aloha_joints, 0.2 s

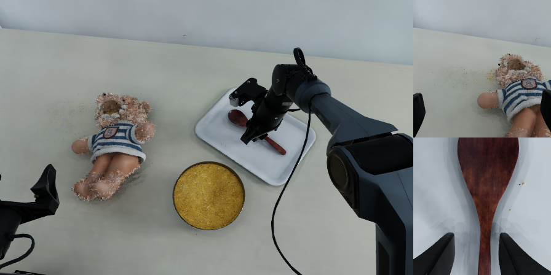R joints 24 133 -103 12 57 -39, 439 -89 25, 8 16 -98, 82 -57 -3, 35. L joints 3 1 -1 12 18 -19, 181 326 187, 96 16 -23, 19 -98 11, 100. Camera 4 -25 677, 52 8 -85, 15 -99 0
[0.059, 0.017, -0.017, 0.216, 0.316, -0.340, 1.00, 0.426, 2.329, -1.804, 0.204, 0.999, -0.673, 0.35]

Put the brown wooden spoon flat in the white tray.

[0.059, 0.017, -0.017, 0.216, 0.316, -0.340, 1.00, 0.426, 2.329, -1.802, 0.205, 0.996, -0.674, 0.35]
